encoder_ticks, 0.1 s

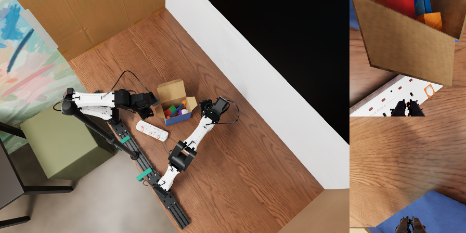R joints 17 122 106 -44 -34 41, 467 -6 163, 22 64 -74, -17 -72 -67, 0. L joints -31 53 44 -50 7 -34, 193 112 162, 37 -35 -86, -5 -93 36, 0. Camera 56 -272 1349, 19 24 -95, 81 -59 1
2247,3436,3254,1542,1664,2518,0,1692,2656,2546,1482,2124,1657,0

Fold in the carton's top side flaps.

2271,3391,3190,1554,1630,2545,0,1712,2739,2620,1477,2132,1676,0
